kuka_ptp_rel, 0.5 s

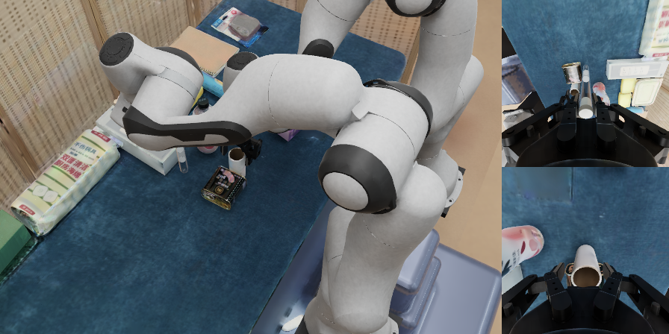R joints -13 15 38 -143 -4 157 73, 427 -11 81, 0 14 -99, -100 0 0, 66. L joints 28 -9 -32 -123 -23 113 -121, 497 136 327, -4 -28 -96, 99 -14 0, 21. Camera -29 699 1281, 28 -48 -83, -87 -50 0

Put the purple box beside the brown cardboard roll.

R: PTP_REL {A1 -13.68, A2 -14.27, A3 5.89, A4 -10.22, A5 30.62, A6 -1.96, A7 -29.85}
R: GRIP(84.5)
L: GRIP(0.0)
